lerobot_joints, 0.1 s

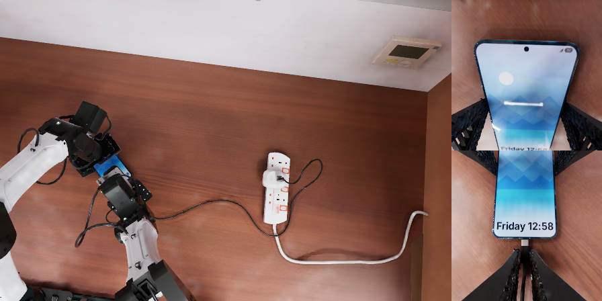R joints 44 113 60 -2 -4 -4, 324 72 14, 37 44 -82, 75 -66 -1, 9. L joints -13 126 93 -57 0 -60, 402 160 13, -1 -1 -100, 74 -67 0, 75. Camera 235 -231 963, 25 4 -97, 14 -99 0
{"right_j1.pos": 43.7, "right_j2.pos": 113.1, "right_j3.pos": 59.6, "right_j4.pos": -1.8, "right_j5.pos": -3.6, "right_j6.pos": -3.9, "right_grip.pos": 11, "left_j1.pos": -13.4, "left_j2.pos": 126.1, "left_j3.pos": 92.6, "left_j4.pos": -56.7, "left_j5.pos": 0.3, "left_j6.pos": -60.3, "left_grip.pos": 86}

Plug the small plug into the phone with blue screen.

{"right_j1.pos": 43.8, "right_j2.pos": 113.8, "right_j3.pos": 60.2, "right_j4.pos": -1.9, "right_j5.pos": -3.3, "right_j6.pos": -3.6, "right_grip.pos": 0, "left_j1.pos": -13.5, "left_j2.pos": 127.4, "left_j3.pos": 92.0, "left_j4.pos": -55.9, "left_j5.pos": 0.0, "left_j6.pos": -60.8, "left_grip.pos": 39}
